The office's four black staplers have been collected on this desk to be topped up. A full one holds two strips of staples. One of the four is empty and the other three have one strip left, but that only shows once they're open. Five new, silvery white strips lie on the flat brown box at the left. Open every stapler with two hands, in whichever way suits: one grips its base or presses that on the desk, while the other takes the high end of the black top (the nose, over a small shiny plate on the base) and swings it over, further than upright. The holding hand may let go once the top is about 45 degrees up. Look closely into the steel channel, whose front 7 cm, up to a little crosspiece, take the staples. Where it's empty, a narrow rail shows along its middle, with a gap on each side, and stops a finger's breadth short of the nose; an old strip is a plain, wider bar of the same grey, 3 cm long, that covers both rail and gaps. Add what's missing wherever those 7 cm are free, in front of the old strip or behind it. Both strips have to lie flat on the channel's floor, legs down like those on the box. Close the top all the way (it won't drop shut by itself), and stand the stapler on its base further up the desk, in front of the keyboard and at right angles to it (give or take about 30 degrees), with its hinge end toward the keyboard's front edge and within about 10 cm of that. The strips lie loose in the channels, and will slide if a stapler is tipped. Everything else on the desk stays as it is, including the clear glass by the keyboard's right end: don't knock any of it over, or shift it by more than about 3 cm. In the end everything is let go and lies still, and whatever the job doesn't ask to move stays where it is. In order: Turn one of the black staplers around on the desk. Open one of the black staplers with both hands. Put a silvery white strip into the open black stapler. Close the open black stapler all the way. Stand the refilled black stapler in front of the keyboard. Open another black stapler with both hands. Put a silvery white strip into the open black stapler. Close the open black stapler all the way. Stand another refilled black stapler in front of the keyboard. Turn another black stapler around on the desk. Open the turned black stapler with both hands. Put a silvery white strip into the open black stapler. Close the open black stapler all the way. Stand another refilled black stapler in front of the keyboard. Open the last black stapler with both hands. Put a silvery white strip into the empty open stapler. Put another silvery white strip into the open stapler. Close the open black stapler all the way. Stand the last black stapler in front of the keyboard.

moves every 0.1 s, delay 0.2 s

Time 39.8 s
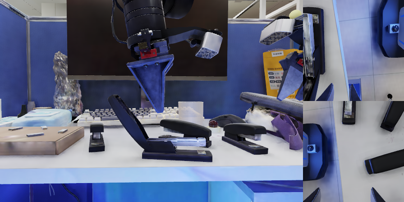C502 R559504333444583502508503600055 L495507325523597503492504400020

R454490505500501494500 L448491520502499480510
R446488507499502491500 L448491522501499480508
R441486509500503490500 L449491527501499480511
R441487509500504490500 L449491530501500481508
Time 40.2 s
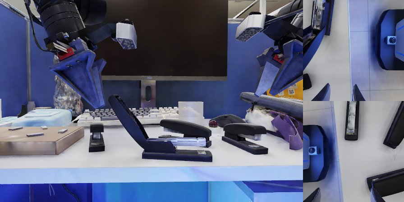C502 R542501333448586499505504600055 L473505331546589501500502400030

R442489509499505490500 L449492528501500482511
R442489509499505490500 L449492526500500481508
R454491507499505491500 L458492518501501487505
R467494504499504493500 L467494510502502493500
